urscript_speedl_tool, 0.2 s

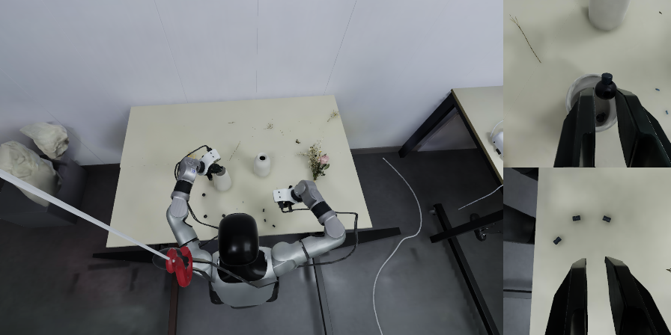R 119 1031 355, -49 87 -7, -13 0 99, 11. L -141 988 508, 59 74 32, 51 -3 -86, 14. Camera 1160, 0 89 46, 100 0 0

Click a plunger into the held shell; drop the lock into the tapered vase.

speedl(in_tool([-0.036, -0.011, -0.019, 0.00, 0.01, -0.02]), a=5) # right
rq_move(219) # right
speedl(in_tool([-0.014, 0.001, 0.013, 0.01, -0.02, 0.02]), a=5) # left
rq_move(255) # left
